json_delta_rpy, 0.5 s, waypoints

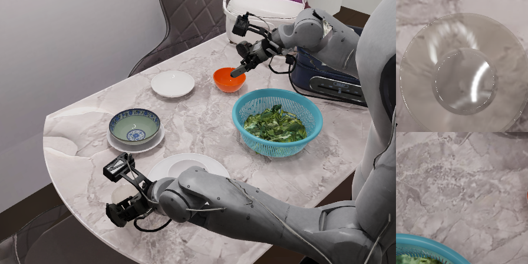R 456 -246 194, 80 12 -59, 15 -99 0, 121. L 560 248 70, 74 -20 -64, -26 -97 0, 105. Camera 158 802 875, 27 -70 -66, -93 -37 0

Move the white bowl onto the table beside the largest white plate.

{"left": {"position": {"x": -56.4, "y": 14.9, "z": 46.8}, "rotation": {"roll": -0.2, "pitch": 0.1, "yaw": 0.2}, "grip": 0.88}}
